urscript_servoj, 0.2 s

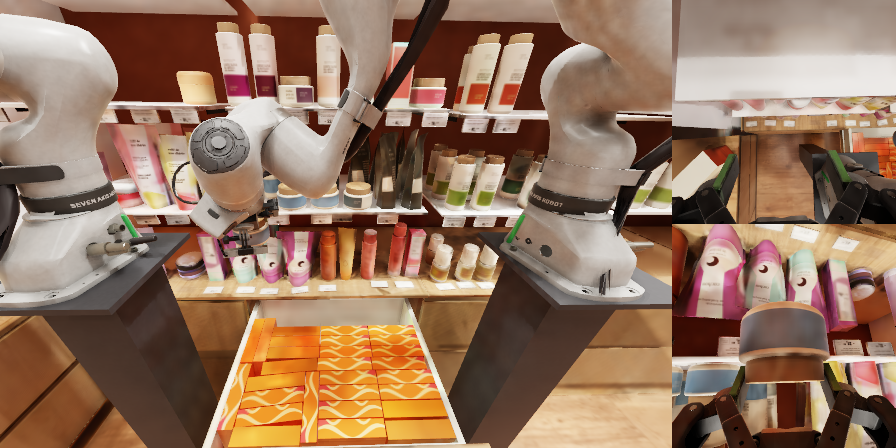R joints 95 44 -3 -101 -71 131 -45, 120 201 580, 73 21 -65, -27 96 1, 76. L joints 27 -86 32 -157 15 97 39, 137 683 956, 49 -1 -87, 1 -100 2, 91. Camera -427 -3 851, 89 -3 -46, -2 -100 1
servoj([1.6497, 0.7735, -0.0536, -1.7579, -1.2388, 2.2919, -0.7816]) # right
rq_move(41) # right
servoj([0.4655, -1.5060, 0.5640, -2.7396, 0.2654, 1.6935, 0.6732]) # left
rq_move(0) # left

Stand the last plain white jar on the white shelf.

servoj([1.5912, 0.6645, -0.0452, -1.7871, -1.1365, 2.2415, -0.8835]) # right
rq_move(155) # right
